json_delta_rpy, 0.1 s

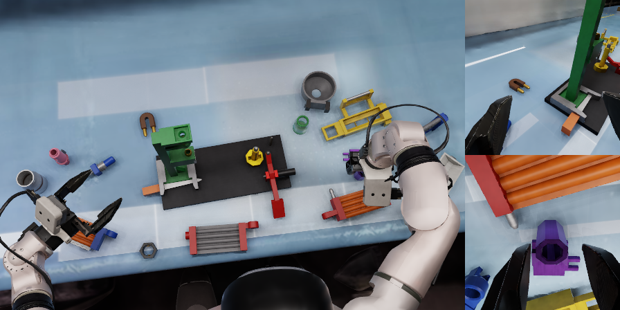R 290 -253 34, 0 1 -100, 11 99 1, 42. L 280 262 126, 66 -73 -19, -72 -69 12, 79. Camera 86 37 952, 28 -3 -96, -10 -100 0

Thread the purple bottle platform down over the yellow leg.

{"right": {"position": {"x": 0.0, "y": 0.0, "z": -2.8}, "grip": 0.49}, "left": {"grip": 0.96}}
